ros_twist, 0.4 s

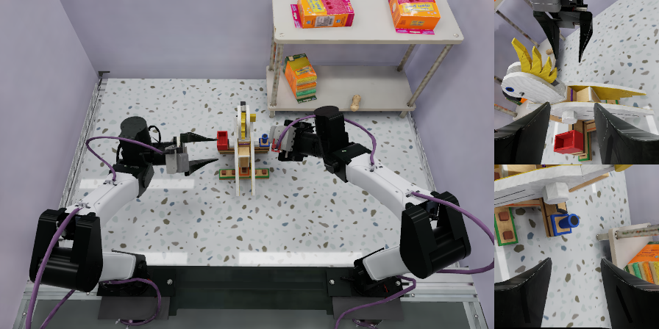R 365 -93 166, 51 70 -49, 79 -16 60, 54. L 289 99 224, 7 -100 -4, -78 -3 -62, 49. Camera -170 15 961, 49 0 -87, 0 -100 1

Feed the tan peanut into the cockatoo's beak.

right_twist: {linear: {x: 0.052, y: -0.080, z: 0.007}, angular: {x: 0.24, y: 0.08, z: -0.42}}
right_gripper: {position: 0.055}
left_twist: {linear: {x: -0.115, y: -0.029, z: 0.013}, angular: {x: 0.12, y: 0.31, z: -0.01}}
left_gripper: {position: 0.050}
